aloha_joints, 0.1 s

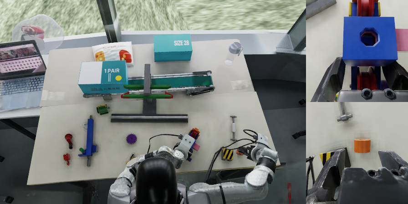R joints -38 -98 59 36 101 50 35, 198 -401 52, 33 15 -93, -35 -89 -27, 51. L joints -55 -4 -51 2 -90 54 78, 235 -140 37, 49 -36 -79, -59 -81 0, 50. Camera -30 8 1063, 45 0 -90, -3 -100 -2
[-0.965, -0.062, -0.896, 0.039, -1.576, 0.938, 1.361, 0.61, -0.661, -1.717, 1.038, 0.634, 1.770, 0.880, 0.612, 0.62]

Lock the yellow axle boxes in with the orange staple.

[-0.965, -0.062, -0.896, 0.039, -1.574, 0.940, 1.357, 0.09, -0.659, -1.722, 1.042, 0.634, 1.766, 0.880, 0.605, 0.63]
